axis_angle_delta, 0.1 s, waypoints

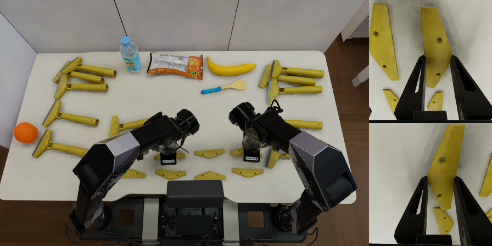R 215 -186 28, -1 1 -100, -100 9 1, 29. L 206 71 27, -1 0 -100, 100 7 -1, 29. Camera -3 2 857, 36 2 -93, 1 -100 -2

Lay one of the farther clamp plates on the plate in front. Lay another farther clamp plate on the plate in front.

right position: 0.0 -0.1 0.3; rotation: -0.03 -0.08 1.00 6.9; gripper: 1.8
left position: -0.1 0.0 0.4; rotation: -0.04 -0.04 -1.00 6.7; gripper: 1.8
